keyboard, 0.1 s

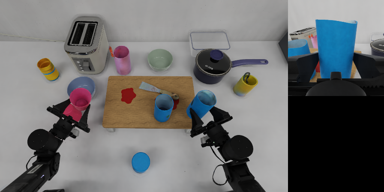R 197 599 273, -41 2 91, 90 16 41, 66. L -247 607 300, 44 -4 90, 86 28 -42, 62. Camera 789, -1 88 47, 100 1 0

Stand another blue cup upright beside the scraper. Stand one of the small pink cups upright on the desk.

R> a6 f2 s1 l1 x13 L> d15 r1 s5 e1 l1 x15
